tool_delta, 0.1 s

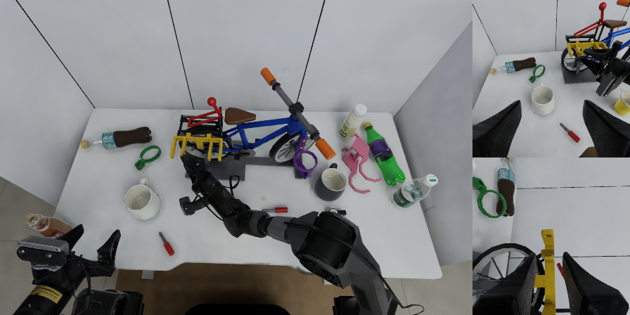R -143 653 351, -66 1 75, -1 -100 1, 31. L -295 558 134, 13 48 87, 99 -1 -14, 74. Camera 850, -1 87 49, 100 1 0

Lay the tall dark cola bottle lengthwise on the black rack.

R500500500500500500501 L500500500500500500501
